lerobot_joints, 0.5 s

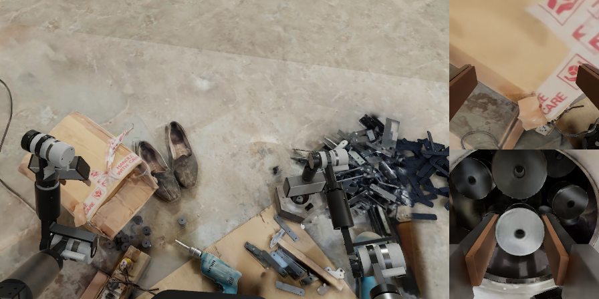R joints 148 -88 -111 -38 19 100 -2, 582 -299 68, -10 -2 -100, 24 -97 0, 30. L joints -127 -90 101 -111 -13 146 -21, 491 470 335, 2 -2 -100, 2 -100 2, 74. Camera 79 -25 1445, 45 2 -89, 7 -100 1
{"right_j1.pos": 147.9, "right_j2.pos": -88.1, "right_j3.pos": -111.4, "right_j4.pos": -38.4, "right_j5.pos": 18.8, "right_j6.pos": 99.8, "right_j7.pos": -1.9, "right_grip.pos": 41, "left_j1.pos": -127.3, "left_j2.pos": -90.0, "left_j3.pos": 101.2, "left_j4.pos": -111.2, "left_j5.pos": -13.5, "left_j6.pos": 145.7, "left_j7.pos": -21.3, "left_grip.pos": 100}

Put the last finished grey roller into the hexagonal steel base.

{"right_j1.pos": 147.8, "right_j2.pos": -88.1, "right_j3.pos": -111.4, "right_j4.pos": -38.4, "right_j5.pos": 18.8, "right_j6.pos": 99.8, "right_j7.pos": -1.9, "right_grip.pos": 61, "left_j1.pos": -126.1, "left_j2.pos": -93.2, "left_j3.pos": 106.0, "left_j4.pos": -114.2, "left_j5.pos": -14.3, "left_j6.pos": 148.1, "left_j7.pos": -20.0, "left_grip.pos": 57}
